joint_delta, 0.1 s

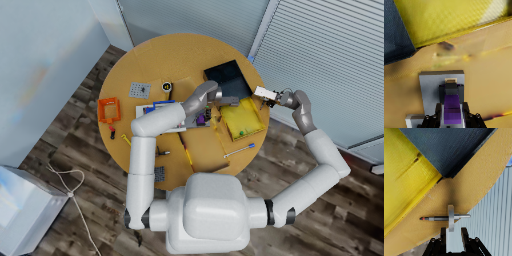R joints 76 61 -87 -75 17 27 45, 574 -388 81, 45 7 -89, 83 -40 39, 25. L joints -103 -4 120 -60 -56 54 -57, 475 -37 111, 0 0 -100, -100 -7 0, 33. Camera 38 52 1227, 31 -1 -95, -2 -100 0

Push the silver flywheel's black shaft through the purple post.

R492486499522503490497498 L500500500500500500500501
